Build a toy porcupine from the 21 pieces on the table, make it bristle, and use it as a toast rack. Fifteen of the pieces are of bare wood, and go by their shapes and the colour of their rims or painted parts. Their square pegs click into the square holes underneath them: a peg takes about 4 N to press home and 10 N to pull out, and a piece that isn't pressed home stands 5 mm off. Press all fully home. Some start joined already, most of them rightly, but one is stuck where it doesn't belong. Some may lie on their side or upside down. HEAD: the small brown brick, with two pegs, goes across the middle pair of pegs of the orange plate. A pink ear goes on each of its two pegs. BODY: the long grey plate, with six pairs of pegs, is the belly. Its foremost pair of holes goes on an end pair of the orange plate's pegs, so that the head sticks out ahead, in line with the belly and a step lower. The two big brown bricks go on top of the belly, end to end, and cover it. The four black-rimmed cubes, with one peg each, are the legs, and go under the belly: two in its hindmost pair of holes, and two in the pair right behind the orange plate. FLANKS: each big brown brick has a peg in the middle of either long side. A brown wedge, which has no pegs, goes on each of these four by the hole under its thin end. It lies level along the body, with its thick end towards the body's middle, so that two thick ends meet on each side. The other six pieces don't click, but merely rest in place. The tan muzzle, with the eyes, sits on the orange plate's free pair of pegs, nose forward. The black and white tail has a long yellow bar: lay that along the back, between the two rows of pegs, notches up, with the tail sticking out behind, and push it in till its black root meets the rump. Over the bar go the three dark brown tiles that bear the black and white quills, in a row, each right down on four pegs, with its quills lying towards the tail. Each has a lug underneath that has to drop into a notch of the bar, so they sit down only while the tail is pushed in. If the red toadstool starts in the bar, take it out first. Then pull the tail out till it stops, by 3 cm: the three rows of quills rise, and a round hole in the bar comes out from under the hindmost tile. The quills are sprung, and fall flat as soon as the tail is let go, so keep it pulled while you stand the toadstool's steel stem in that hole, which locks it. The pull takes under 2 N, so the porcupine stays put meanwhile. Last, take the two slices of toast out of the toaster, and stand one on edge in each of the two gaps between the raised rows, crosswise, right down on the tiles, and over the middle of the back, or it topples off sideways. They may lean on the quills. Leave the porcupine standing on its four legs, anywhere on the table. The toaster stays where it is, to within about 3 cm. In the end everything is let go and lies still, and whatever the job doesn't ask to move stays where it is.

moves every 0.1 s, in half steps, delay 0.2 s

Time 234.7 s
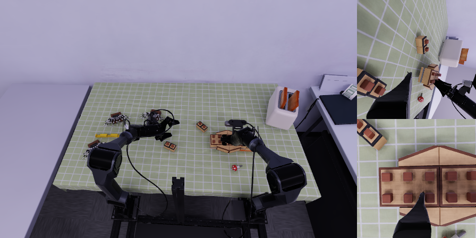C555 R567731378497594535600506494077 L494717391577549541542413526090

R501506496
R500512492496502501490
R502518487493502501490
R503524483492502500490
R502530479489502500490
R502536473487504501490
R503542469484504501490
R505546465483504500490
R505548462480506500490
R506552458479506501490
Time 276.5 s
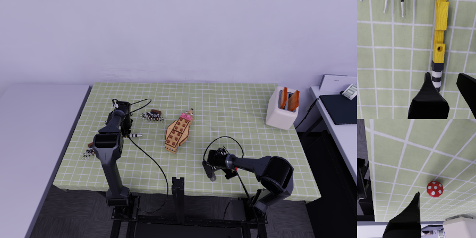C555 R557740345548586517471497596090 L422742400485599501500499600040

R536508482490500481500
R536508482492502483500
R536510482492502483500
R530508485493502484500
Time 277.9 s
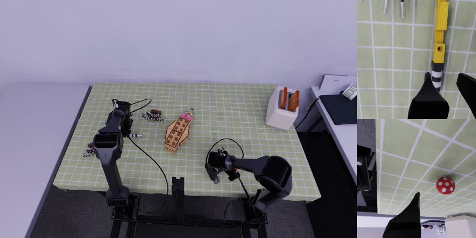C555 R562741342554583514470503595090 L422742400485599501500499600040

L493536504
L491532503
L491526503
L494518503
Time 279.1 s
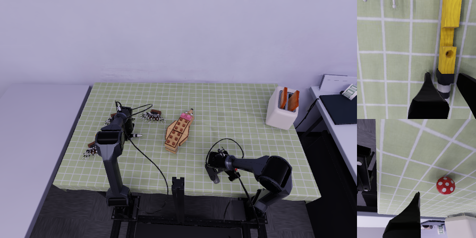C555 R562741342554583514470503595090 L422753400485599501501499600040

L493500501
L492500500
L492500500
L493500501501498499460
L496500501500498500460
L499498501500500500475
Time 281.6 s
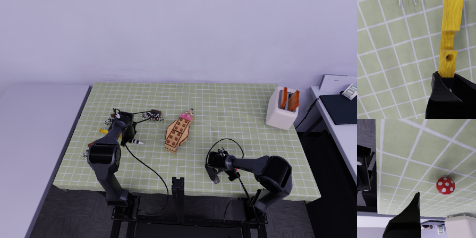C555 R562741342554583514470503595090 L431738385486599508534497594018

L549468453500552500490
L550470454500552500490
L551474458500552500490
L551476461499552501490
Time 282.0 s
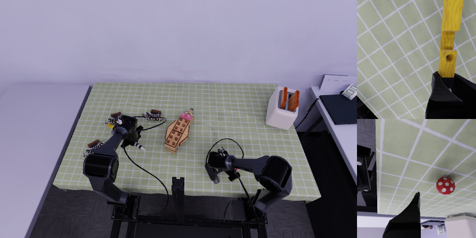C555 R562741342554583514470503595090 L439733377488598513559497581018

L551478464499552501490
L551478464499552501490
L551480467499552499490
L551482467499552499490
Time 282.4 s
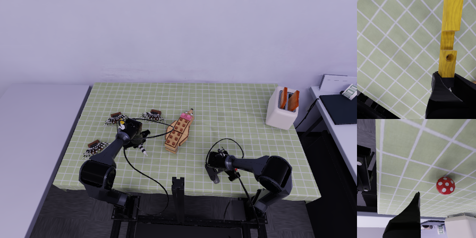C555 R562741342554583514470503595090 L448730372491598516579497561018

L554484470500552500490
L554484472500552500490
L555488477500552500490
L555488480500552500490
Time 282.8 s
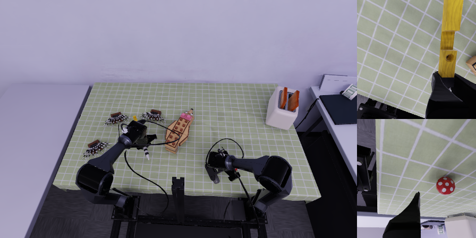C555 R562741342554583514470503595090 L457727367496598518593497537018

L558490485500552500490
L561488491500552500490
L565492498501552499490
L568496501501552499490
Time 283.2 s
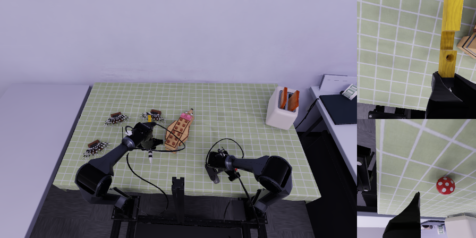C555 R562741342554583514470503595090 L465726363500598518600498510018

L569502508501550499490
L569504517503546497490
L562504518504538496490
L551504518504528496490
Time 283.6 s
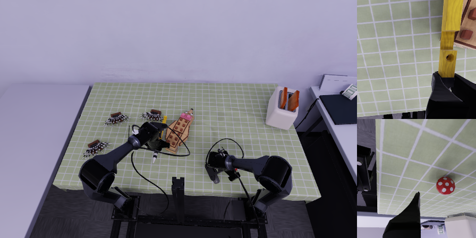C555 R562741342554583514470503595090 L474727362504599517598499483018

L542502518503522497490
L535502516503516497490
L532500513501514496490
L531500512503512494490
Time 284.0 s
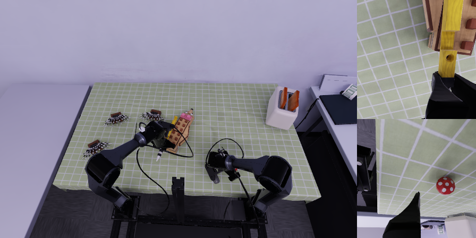C555 R562741342554583514470503595090 L480729364506599516595500468018

L530498510503512494490
L528498512503512494490
L528498512504512496490
L524496507504508496490
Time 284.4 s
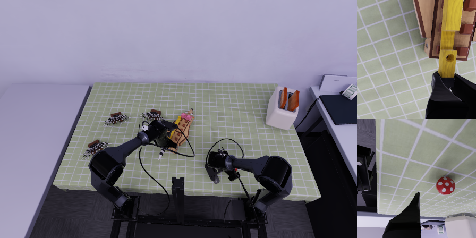C555 R562741342554583514470503595090 L483731366507599516593500463018

L520494506503506494490
L515492504501504496490
L513492504
L513492504
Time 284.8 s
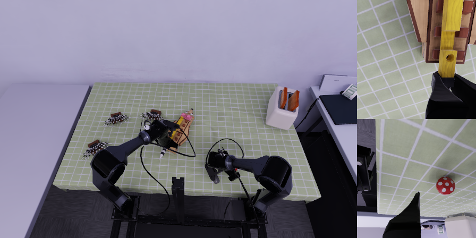C555 R562741342554583514470503595090 L485731366507599516592499461018

L511492503
L510494502
L506496500
L504498499
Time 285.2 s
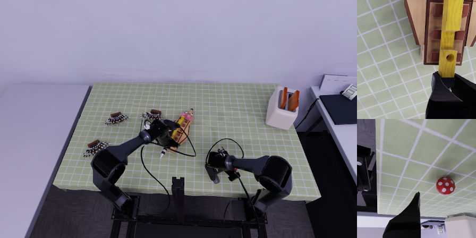C555 R562741342554583514470503595090 L486731367508598516592499460018

hold
hold
hold
hold
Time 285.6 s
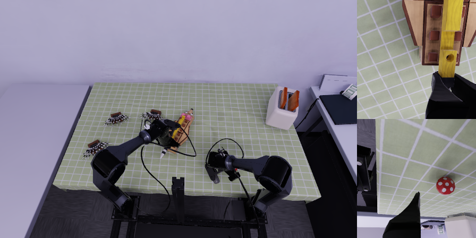C555 R562741342554583514470503595090 L486730367509598516592498460018

hold
L501504499
L503510500501502499490
L503512500
L500514500
L497514494
L494512494
L494510494
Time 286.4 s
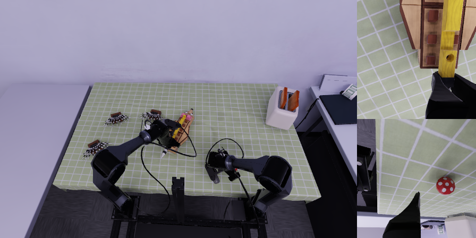C555 R562741342554583514470503595090 L487731368511598518591497459018

L494510494
L494512494
L496510496
L499508499
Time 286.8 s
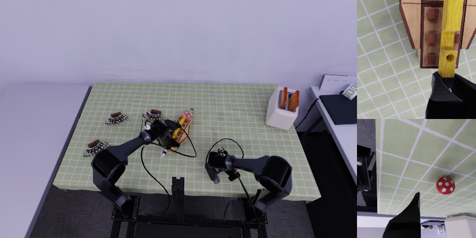C555 R562741342554583514470503595090 L487731367510598517591498459018

L500506500
L500506500
L499506501
L499506501
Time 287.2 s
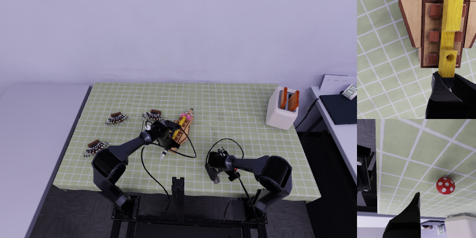C555 R562741342554583514470503595090 L487732367510598517591498459018

L499506501
L499506501
L499506501
L499506501
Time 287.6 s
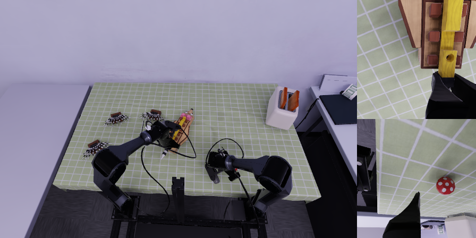C555 R562741342554583514470503595090 L487733367510598517591498459018

L499506501
L499506501
L500508503
L500510503
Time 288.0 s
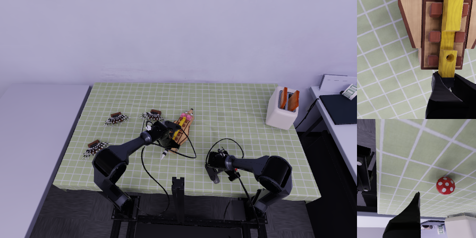C555 R562741342554583514470503595090 L487734367510598517591498459018

L500510503
L500508503
L500504503
L499504501
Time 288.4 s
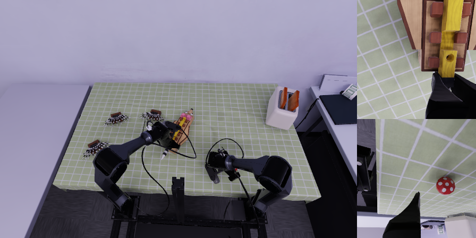C555 R562741342554583514470503595090 L487735367510598517591498459018

L499504501
L499504501
L499504501
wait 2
L499502501499500501515
L500502500499500501515
L500502500499500501512
L496504501
L496502501
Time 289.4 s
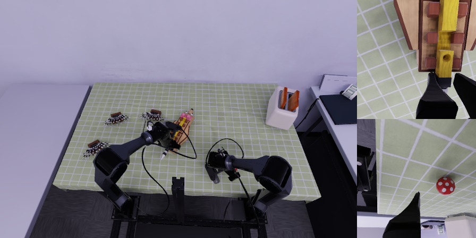C555 R562741342554583514470503595090 L488735367511598516591497458030

L496502501
L496488499
L496472496501500501500
L493448493
L492422491
L494420523504500499540
L495434549504498499540
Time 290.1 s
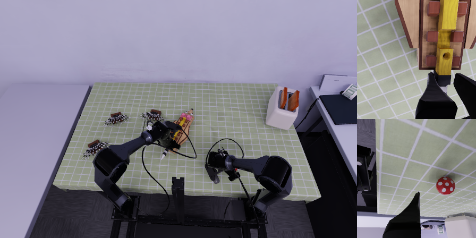C555 R562741342554583514470503595090 L488733367510598516591497459031

L495456572506496497539
L492472581504494496520
L490484579503494497508
L490486579504494496500
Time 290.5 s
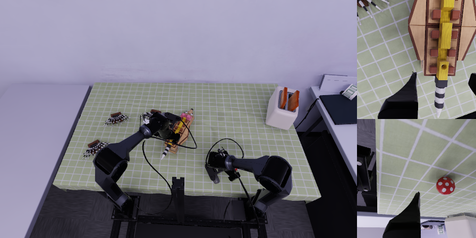C555 R562741342554583514470503595090 L487725377511597520591498460084

L488490579504492496500
L485492579504492496500
L481494578504492496500
L479496579506492494500
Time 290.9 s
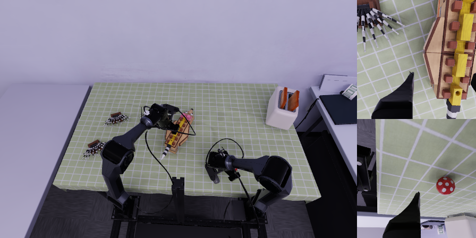C555 R562741342554583514470503595090 L486725390511597522593497463084

L475498577507492496500
L473500579507492496500
L472500577509492494500
L471502579509492494500
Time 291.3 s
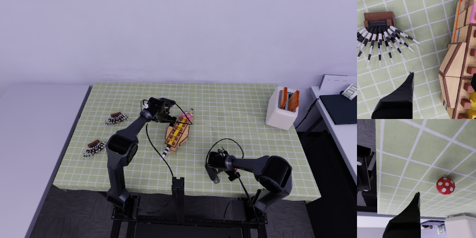C555 R562741342554583514470503595090 L481728403511597523594497467084

L468504576510492496500
L465504576510494496500
L462506573510494496500
L461508572510494496500
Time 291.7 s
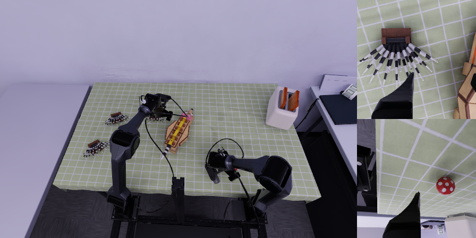C555 R562741342554583514470503595090 L476733415511596526596497471084

L462508565510494496500
L468506556509496497500
L475500546509498497500
L487490532509498497500
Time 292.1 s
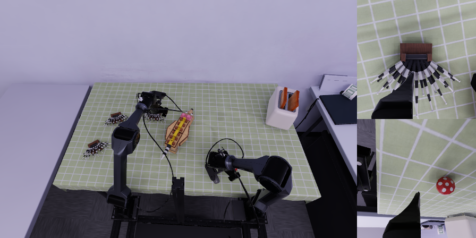C555 R562741342554583514470503595090 L468739427511595530597497475084

L491488525509500497500
L493488524507500499500
L490488524507500499500
L490488521506500497500
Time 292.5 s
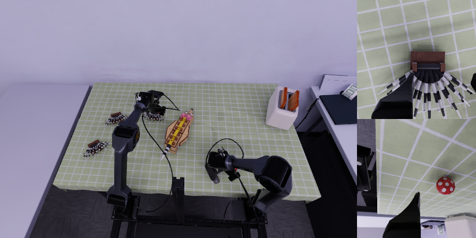C555 R562741342554583514470503595090 L466742430511594531597497475084

L491486520506500497500
L493486521506500497500
L494486520507498499500
L494484520507498499500
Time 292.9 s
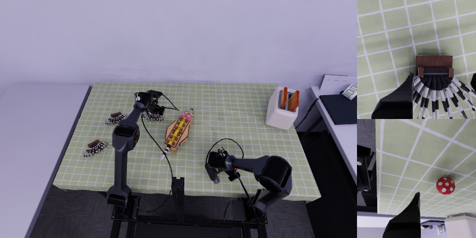C555 R562741342554583514470503595090 L464744433511594531597498475084

L497480514506500497500
L498478513
L500476508
L501474507
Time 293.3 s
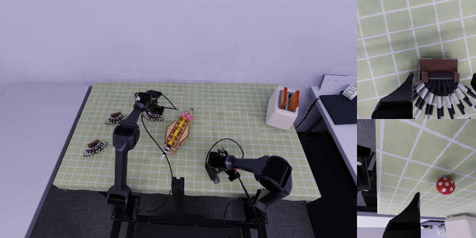C555 R562741342554583514470503595090 L463745434510594532597498475084

L503474506
L503474506
L501478504
L500482503
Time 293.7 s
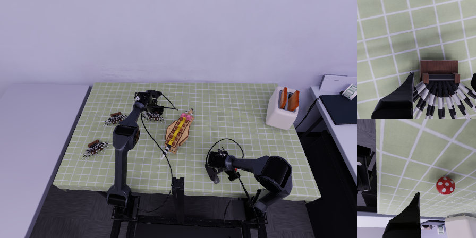C555 R562741342554583514470503595090 L463745435511594533597498474084

L500486500
L500490500
L500496497
hold
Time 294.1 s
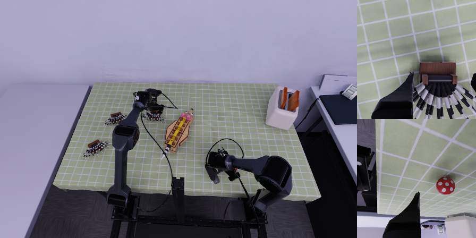C555 R562741342554583514470503595090 L463743436512593534597497475084

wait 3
L501514501
L503526503
L506536509
L505544511
L507548513
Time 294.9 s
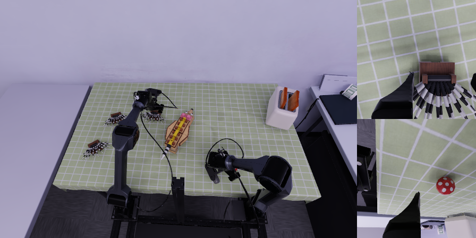C555 R562741342554583514470503595090 L463743436512593534597497475084

L507540513
L507528513
L508522514
L510520516
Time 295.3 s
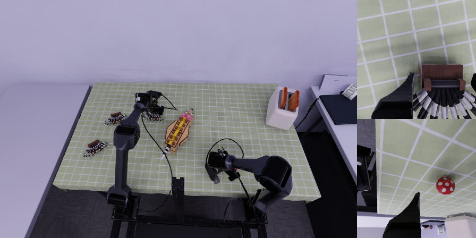C555 R562741342554583514470503595090 L463749436511594533597497475084

L508522514
L507522513
L507520513
L508514511
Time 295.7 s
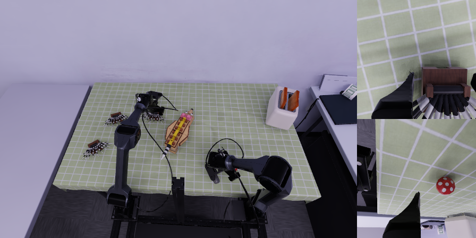C555 R562741342554583514470503595090 L463751438511594533597497475084

L508510509
L507508507
L507508507
L507508507
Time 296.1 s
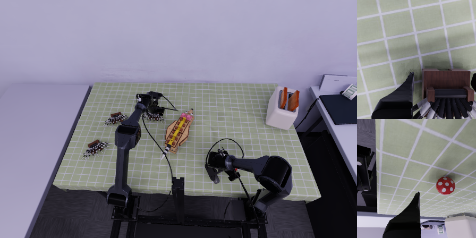C555 R562741342554583514470503595090 L463752438511594533597497475084

L506508506
L504506504501498501460
L504502501501500501460
L503500500500500500460
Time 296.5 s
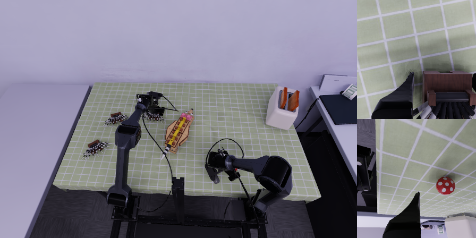C555 R562741342554583514470503595090 L463753439511593534597497475078

L500500500500500500460
L499500499500500500460
L499500499500500500460
hold
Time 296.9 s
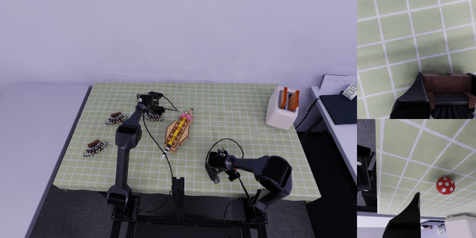C555 R562741342554583514470503595090 L464753439511593534597497475062

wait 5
L499488499
L501476499
L506456486
L512434475500502500490
L520424461
L528430448500504500490
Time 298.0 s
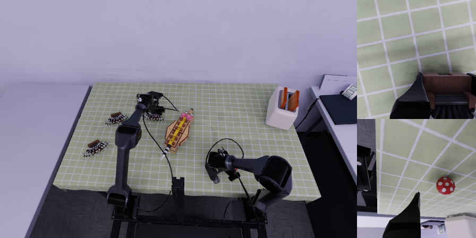C555 R562741342554583514470503595090 L464751438512593534597497475062

L531442440497506500490
L532450435496506501490
L531454434
L532456433499504501490
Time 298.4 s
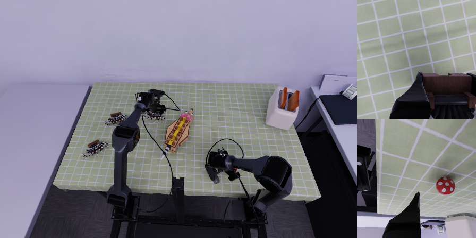C555 R562741342554583514470503595090 L469739431513593535596497472062

L532458430499504501490
L533462431499504501490
L535464433500504500490
L535466433500504500490
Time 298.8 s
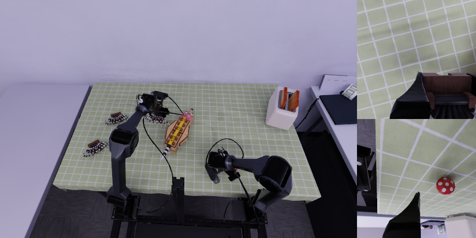C555 R562741342554583514470503595090 L474733420513593534595497469062

L535470433500506500490
L535470433
L536474431501504499490
L538478433501504499490
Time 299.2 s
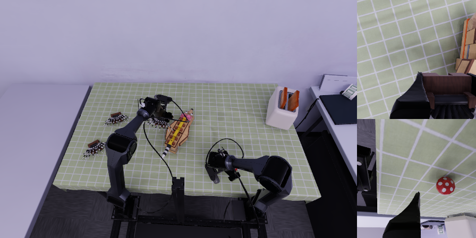C555 R562741342554583514470503595090 L480727407514594532594497466062

L539482431501506499490
L539486431
L526490455
L523496461500502500490
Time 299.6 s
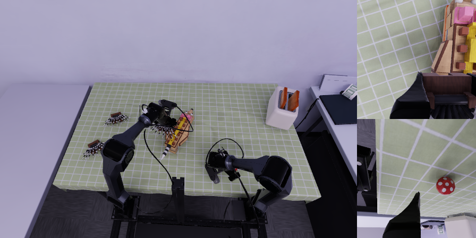C555 R562741342554583514470503595090 L486725396516593532593497463062

L520500464
L523500461501504501490
L516498473
L514502480
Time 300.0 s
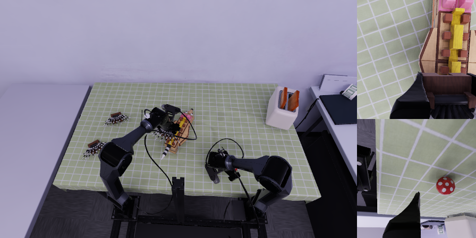C555 R562741342554583514470503595090 L490725389516594531592497461062

L510506485
L510508485
L512506486
L510504487501502499490
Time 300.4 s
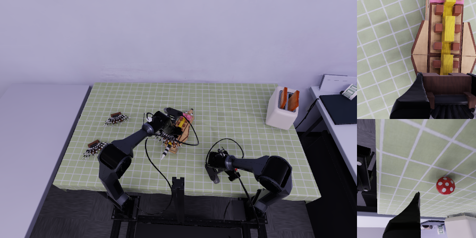C555 R562741342554583514470503595090 L492726385516594531592498460062

L510504487
L509504489
L510504490
L506500494
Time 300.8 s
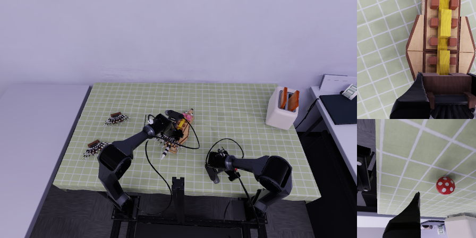C555 R562741342554583514470503595090 L493728382516594531591498459063

L504496499
L501494501
L501494501
L501494501
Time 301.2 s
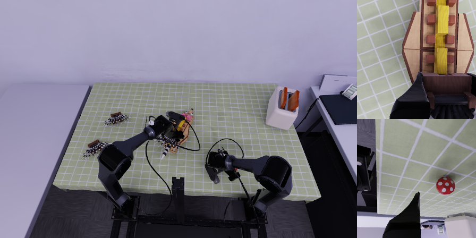C555 R562741342554583514470503595090 L494729381516594531591498459063

L501494501
L500496500
L500496500
hold
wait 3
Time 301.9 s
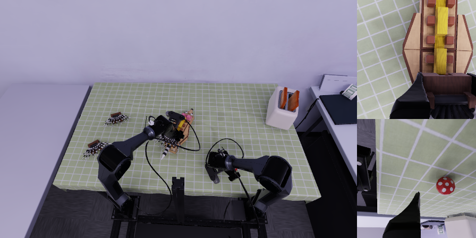C555 R562741342554583514470503595090 L494728382516593532591498459063

L500504503499502501490
L499508504499504504490
L499510504
L499512504
L499510504
L499508504
L499508504
L500508503
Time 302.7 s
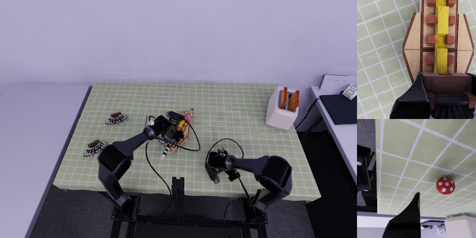C555 R562741342554583514470503595090 L494729382516594531591498459063

L500510503
L500508503
L500506503
L500506503
L500506503
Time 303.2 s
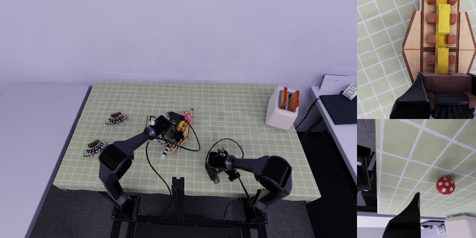C555 R562741342554583514470503595090 L494730382515594531591499458063

L500508503
L499510501
L497510500
L497510500
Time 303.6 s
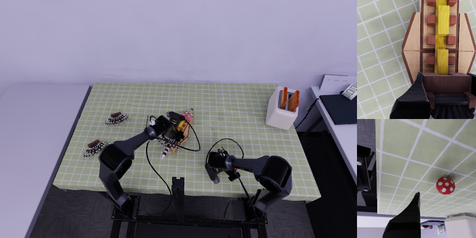C555 R562741342554583514470503595090 L494730382516594531591499458063

L496512499
L496512499
L496514499
L496514499
